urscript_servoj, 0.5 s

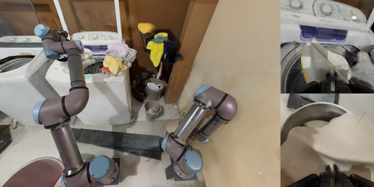R joints 43 -45 139 -184 -90 46, 353 -458 264, 0 0 -100, 100 -4 0, 9. L joints 106 -53 29 -103 -116 192, 802 532 985, 63 -27 -73, -15 -96 22, 9. Camera -122 58 1420, 68 -4 -73, -5 -100 1
servoj([0.7578, -0.7779, 2.4233, -3.2150, -1.5674, 0.8105]) # right
rq_move(228) # right
servoj([1.8545, -0.9177, 0.5122, -1.8058, -2.0286, 3.3540]) # left
rq_move(229) # left

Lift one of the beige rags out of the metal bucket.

rq_move(255) # right
servoj([1.8170, -0.7970, 0.6359, -1.8956, -1.9600, 3.1108]) # left
rq_move(255) # left
